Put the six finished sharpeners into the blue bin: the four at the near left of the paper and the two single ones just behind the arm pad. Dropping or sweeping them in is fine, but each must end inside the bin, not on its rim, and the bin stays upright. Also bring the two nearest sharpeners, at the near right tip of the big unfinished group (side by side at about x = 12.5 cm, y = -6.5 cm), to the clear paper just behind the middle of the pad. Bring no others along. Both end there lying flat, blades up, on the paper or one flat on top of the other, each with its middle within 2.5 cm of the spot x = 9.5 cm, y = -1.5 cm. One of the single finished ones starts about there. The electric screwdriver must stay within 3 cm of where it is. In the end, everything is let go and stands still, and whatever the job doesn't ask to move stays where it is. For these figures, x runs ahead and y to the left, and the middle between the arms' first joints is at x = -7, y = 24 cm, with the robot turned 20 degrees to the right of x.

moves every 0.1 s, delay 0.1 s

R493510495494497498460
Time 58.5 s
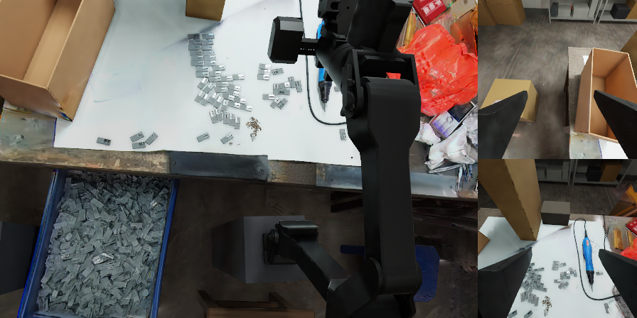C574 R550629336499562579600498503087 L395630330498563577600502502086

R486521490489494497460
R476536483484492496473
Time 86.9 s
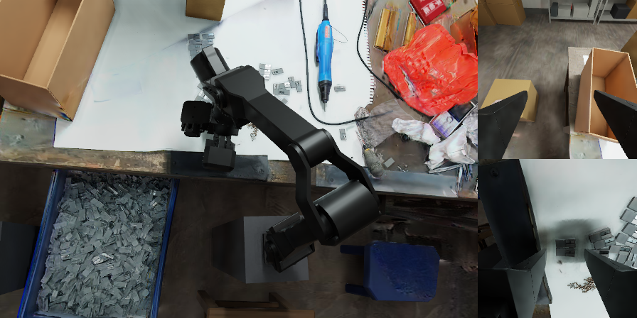C574 R520694306501600498512502599059 L395630330498563577600502502085

R499466500500500500518
R500482500501500500510
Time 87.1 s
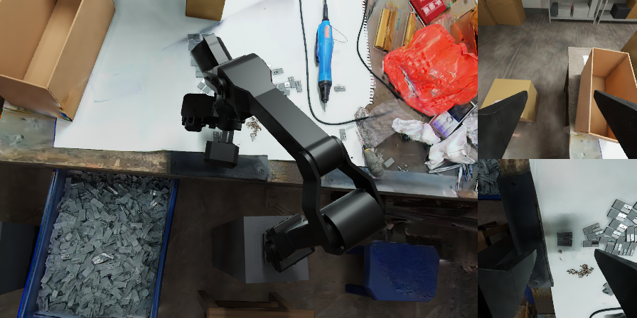C574 R520687306501600498512502599082 L395630330498563577600502502085

R500493501
hold
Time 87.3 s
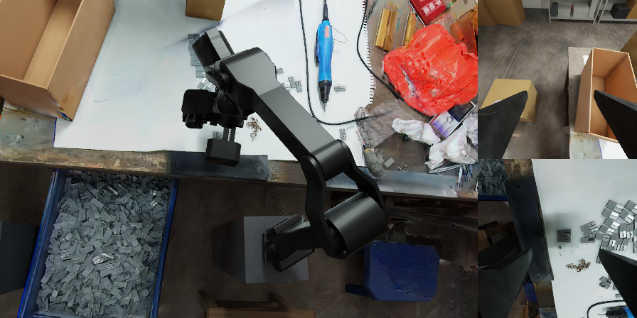C574 R520683306501600498512502599086 L395630330498563577600502502085

hold
hold
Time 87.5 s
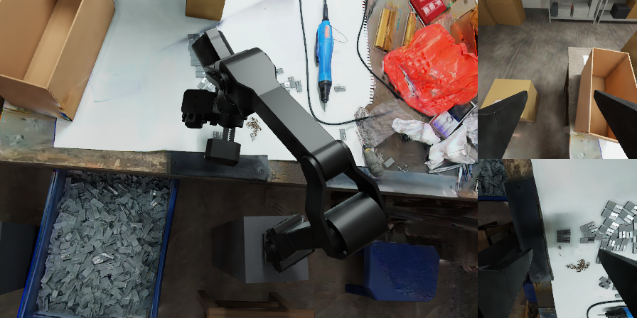C574 R520683306501600498512502599085 L395630330498563577600502502085

hold
hold
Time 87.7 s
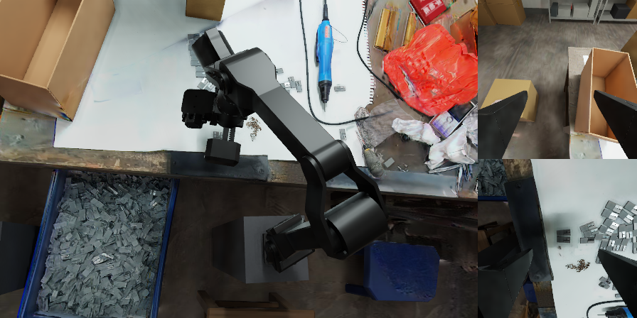C574 R520683306501600498512502599085 L395630330498563577600502502085

hold
hold
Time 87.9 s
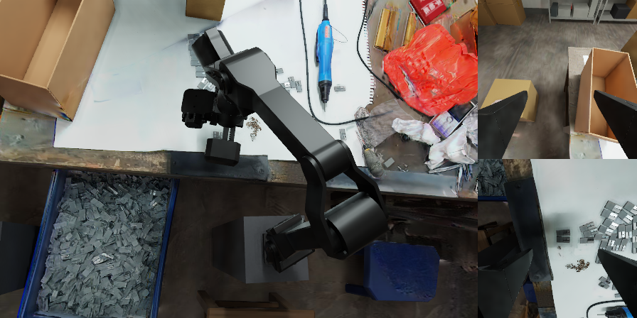C574 R520683306501600498512501599085 L395630330498563577600502502085

hold
hold
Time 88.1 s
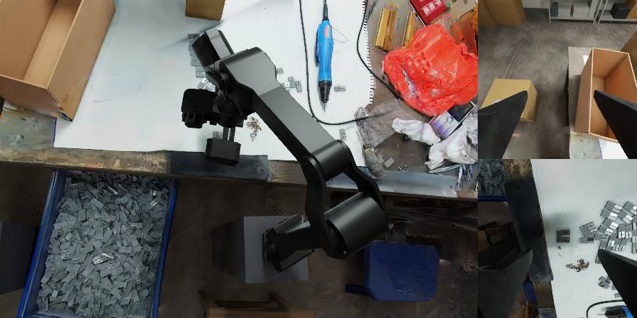C574 R520683306501600498512501599085 L395630330498563577600502502085

hold
hold
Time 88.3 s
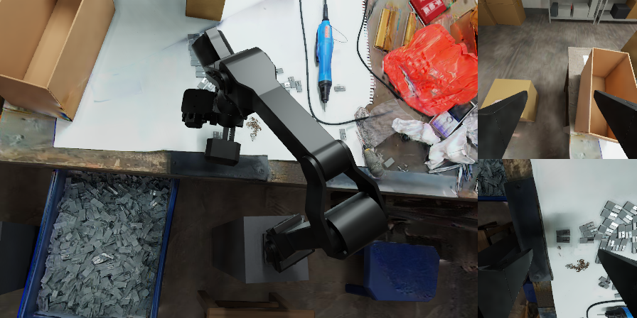C574 R520683306501600498512501599085 L395630330498563577600502502085

hold
hold
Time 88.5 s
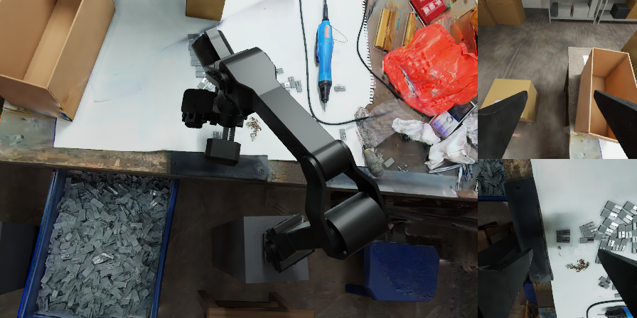C574 R520683306501600498512501599085 L395630330498563577600502502085

done
